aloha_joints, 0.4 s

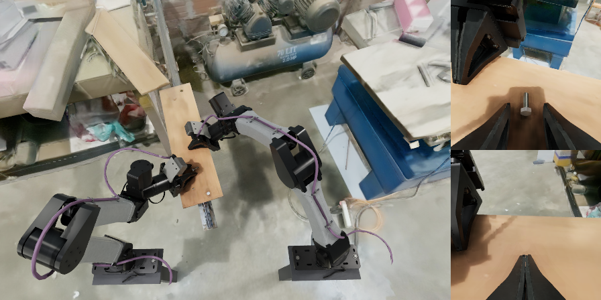R joints 35 137 108 -32 -55 -57, 363 110 814, -24 83 -51, 96 29 1, 0. L joints -20 83 14 44 34 13, 271 111 812, 52 -78 -36, -83 -56 3, 32. Camera -90 -15 1625, 47 1 -88, -2 -100 -2
[-0.352, 1.449, 0.236, 0.770, 0.586, 0.227, 0.36, 0.606, 2.391, 1.884, -0.566, -0.953, -1.001, 0.00]

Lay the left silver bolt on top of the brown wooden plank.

[-0.352, 1.448, 0.235, 0.778, 0.586, 0.228, 0.34, 0.606, 2.396, 1.892, -0.581, -0.941, -0.994, 0.00]
